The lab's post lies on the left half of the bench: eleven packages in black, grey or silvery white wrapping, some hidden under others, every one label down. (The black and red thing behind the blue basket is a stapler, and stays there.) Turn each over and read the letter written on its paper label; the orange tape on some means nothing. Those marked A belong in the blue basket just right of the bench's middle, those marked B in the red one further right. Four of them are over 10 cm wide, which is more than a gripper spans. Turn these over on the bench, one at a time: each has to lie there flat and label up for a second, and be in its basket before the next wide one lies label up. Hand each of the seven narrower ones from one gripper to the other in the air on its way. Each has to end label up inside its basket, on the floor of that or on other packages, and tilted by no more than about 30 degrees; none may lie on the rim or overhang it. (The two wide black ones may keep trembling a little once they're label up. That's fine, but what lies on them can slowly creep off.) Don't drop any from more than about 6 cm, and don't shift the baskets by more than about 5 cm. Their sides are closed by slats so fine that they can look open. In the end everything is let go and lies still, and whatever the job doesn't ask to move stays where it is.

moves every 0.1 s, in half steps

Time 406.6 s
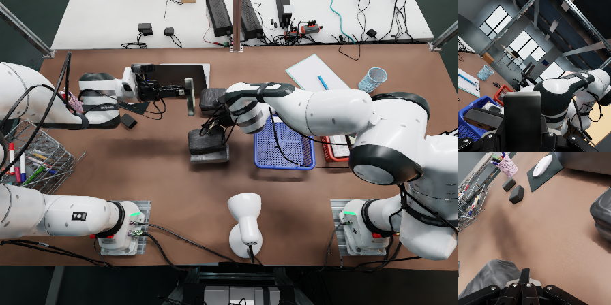C572 R460705348418557502543560567000e580597287 L459647356600500498499429430042e376565271

R521492462506494500500 L502506506
R523494464506494498500 L502506506
R521496466506494498500 L502504506
R521496464506494498500 L502504506
R519496464506494498500 L502502504
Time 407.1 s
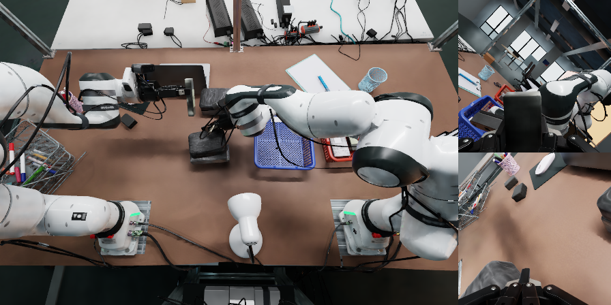C572 R460704344418557502543560568000e580596285 L459647356600500499499429430042e376565271

R519496462506494498500 L502502504
R521494468506494498500 L502502504
R520496472506494500500 L502502504
R520496478506494500500 L502502504
R520496482504494498500 L502500504
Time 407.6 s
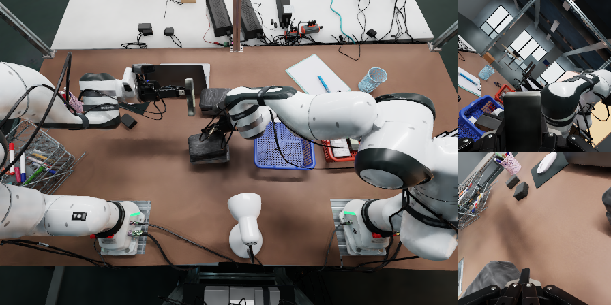C572 R460704342418557502543560568000e581595285 L459648356600500499499428430042e376565271

R520496484504494498500 L502500504
R520496484504494498500 L502498504
R518496486504494498500 L502498504
R512496488
R506496492
